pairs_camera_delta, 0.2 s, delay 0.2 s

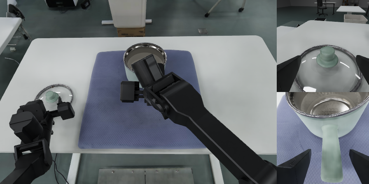R 32 -7 596, -12 -12 98, 99 3 13, 59. L -334 38 650, -25 -63 74, 97 -23 13, 86. Camera 612, -3 -56 -83

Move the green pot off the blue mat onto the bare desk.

R: position x=-2 y=-2 z=+9 rotation rx=-0.1 ry=-0.1 rz=-0.3 grip=-59 | L: position x=+2 y=+6 z=-9 rotation rx=-0.1 ry=-0.3 rz=-0.3
